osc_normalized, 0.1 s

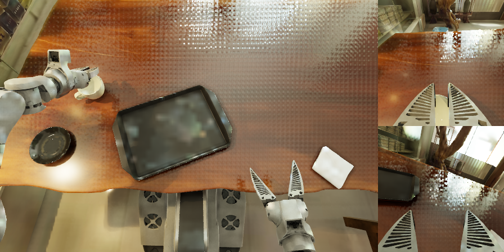R 361 -258 104, 93 0 -37, 13 -94 31, 119. L 748 413 104, 77 -5 -64, -6 -100 0, 30. Camera 216 -1 753, 41 2 -91, 2 -100 -1

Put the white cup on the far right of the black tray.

[0.000, 0.000, 0.000, 0.000, 0.000, 0.000, -0.99, -0.007, -0.002, -0.003, 0.000, 0.000, 0.000, 0.50]
